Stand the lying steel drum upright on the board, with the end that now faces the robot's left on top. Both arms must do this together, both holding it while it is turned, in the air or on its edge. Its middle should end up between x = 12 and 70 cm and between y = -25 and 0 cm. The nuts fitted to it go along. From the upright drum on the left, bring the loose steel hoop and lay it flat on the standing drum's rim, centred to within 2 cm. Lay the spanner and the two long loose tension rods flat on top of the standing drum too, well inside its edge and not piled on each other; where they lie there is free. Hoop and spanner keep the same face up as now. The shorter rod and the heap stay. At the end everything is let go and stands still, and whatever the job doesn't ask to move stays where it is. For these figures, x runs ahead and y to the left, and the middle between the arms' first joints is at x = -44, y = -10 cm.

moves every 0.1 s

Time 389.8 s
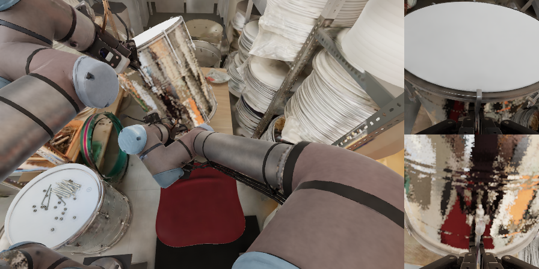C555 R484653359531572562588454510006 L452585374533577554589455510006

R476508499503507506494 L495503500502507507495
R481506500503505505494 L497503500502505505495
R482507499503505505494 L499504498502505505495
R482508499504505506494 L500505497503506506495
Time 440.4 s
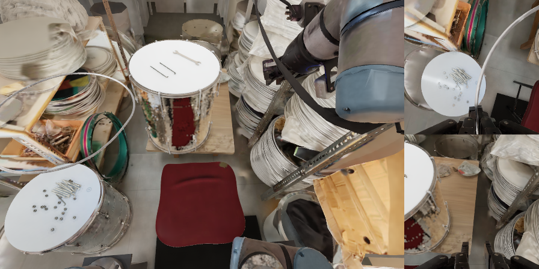C555 R555576349497587550600500507024 L383582309498600501594502534004

L578471573500495500497
L578480577500495501497
L577486579500495501497
L577490581500495501497
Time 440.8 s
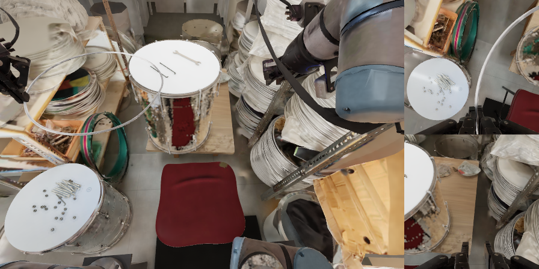C555 R555576349497587550600500507024 L401576327497600501593502538004

L577492582501495501497
L577493583501495500497
L577494583500496500497
L578499582500496500497
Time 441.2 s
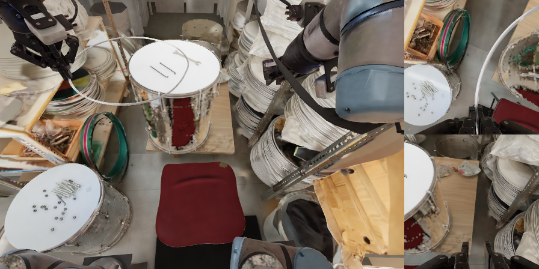C555 R555576349497587550600500507024 L419574346497600501591502542004

L578505581500497500497
L576514577
L574522574
L558532557
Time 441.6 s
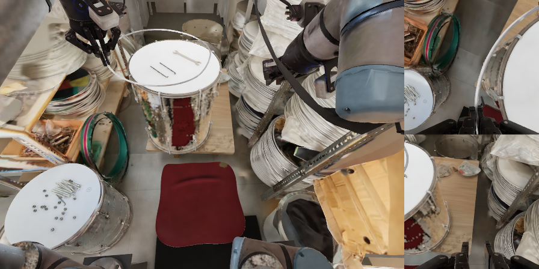C555 R555576349497587550600500507024 L437576365497600501590502543004

L543539542
L526537526
L515532514
L507525507
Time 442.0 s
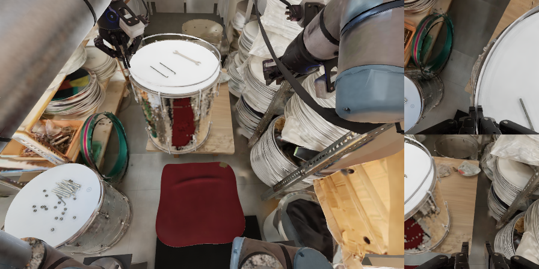C555 R555576349497587550600500507024 L445584372497600501590502544004

L504519504
L502513502
L501508501
L500504501
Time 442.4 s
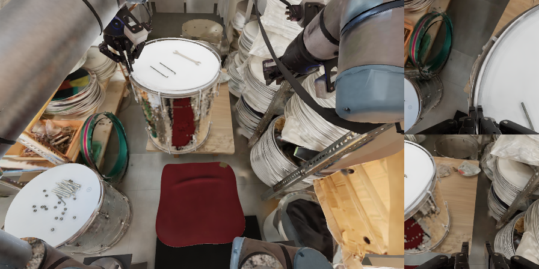C555 R555576349497587550600500507024 L446588373497600501590502544004

L500502500
hold
hold
hold
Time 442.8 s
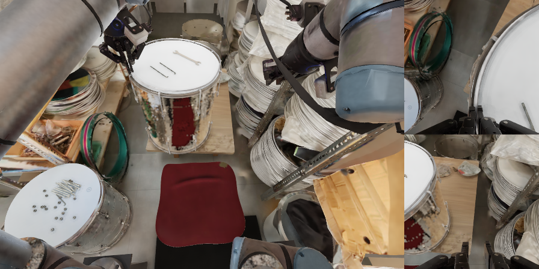C555 R555576349497587550600500507024 L446588373497600501590502544004

hold
hold
L500500500500500500519
L500500500500500500519
L500500500500500500519
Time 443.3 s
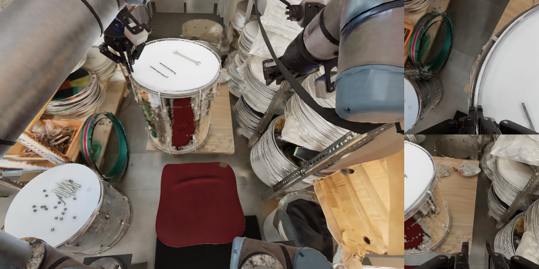C555 R555576349497587550600500507024 L446588373497600501590502544010

L500500500500500500519
L500500500500500500507
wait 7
L500493500
L500485500
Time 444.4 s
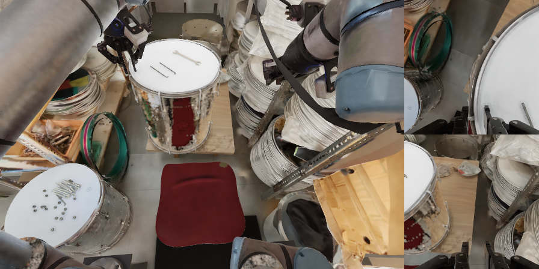C555 R555576349497587550600500507024 L446588373497600501590502544023

L496472494
L492462489
L480460470
L468459453
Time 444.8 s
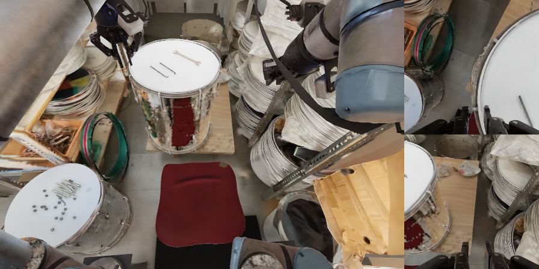C555 R555576349497587550600500507024 L444580370497600501590502544023

L460463440
L456467434
L461476442
L468481452
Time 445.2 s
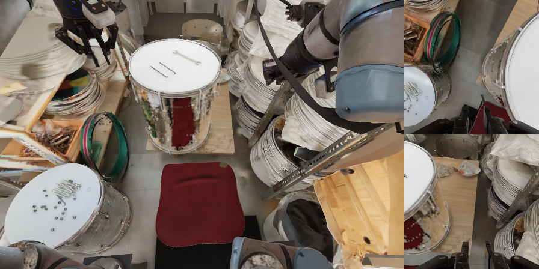C555 R555576349497587550600500507024 L435572356497600502590502544023

L478488467
L486493480
L492497489
L496499494
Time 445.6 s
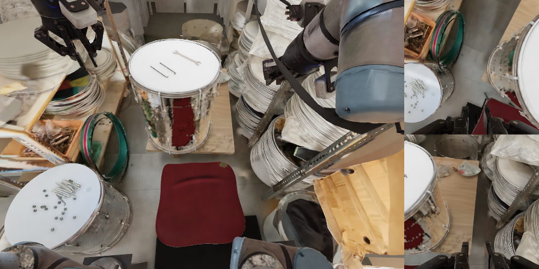C555 R555576349497587550600500507024 L430569350497600502590502544023

L498500497
L499500498
hold
hold
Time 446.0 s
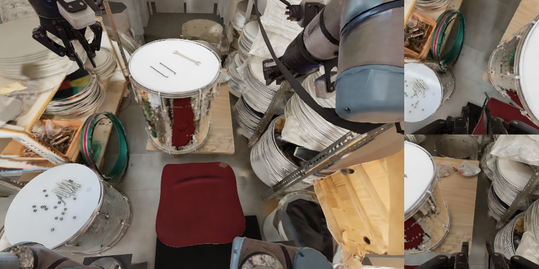C555 R555576349497587550600500507024 L430569349497600501590502544023

hold
hold
hold
hold
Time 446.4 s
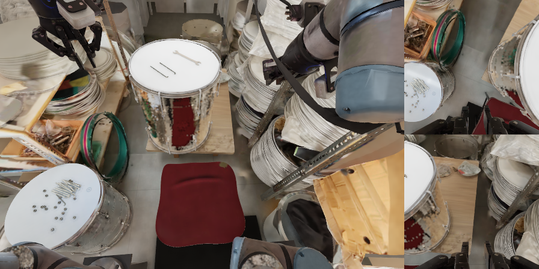C555 R555576349497587550600500507024 L430569349497600501590502544023

hold
hold
hold
hold
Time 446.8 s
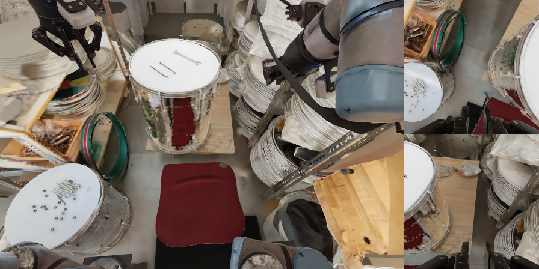C555 R555576349497587550600500507024 L430569349497600501590502544023

hold
hold
hold
hold
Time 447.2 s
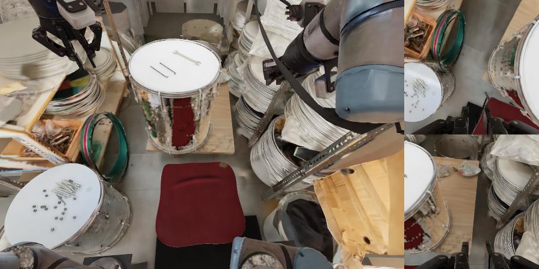C555 R555576349497587550600500507024 L430569349497600501590502544023

done
